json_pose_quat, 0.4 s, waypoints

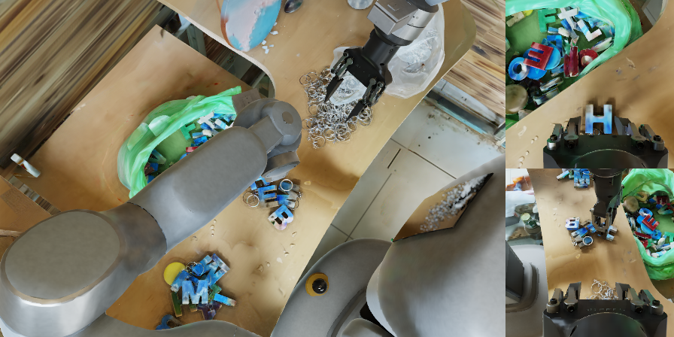R 315 -181 129, 6 49 -87, 99 -12 0, 50. L 367 -16 16, 9 -6 -99, -49 -87 0, 50. Camera 173 226 949, 21 -25 -94, -76 -65 0
{"right": {"position": [0.315, -0.181, 0.129], "rotation": [0.168, -0.725, -0.640, -0.189], "gripper": 0.050}, "left": {"position": [0.367, -0.016, 0.016], "rotation": [0.015, 0.965, -0.255, 0.053], "gripper": 0.050}}

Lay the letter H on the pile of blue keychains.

{"right": {"position": [0.315, -0.182, 0.129], "rotation": [0.169, -0.725, -0.640, -0.190], "gripper": 0.051}, "left": {"position": [0.368, -0.015, 0.015], "rotation": [0.012, 0.966, -0.255, 0.050], "gripper": 0.000}}
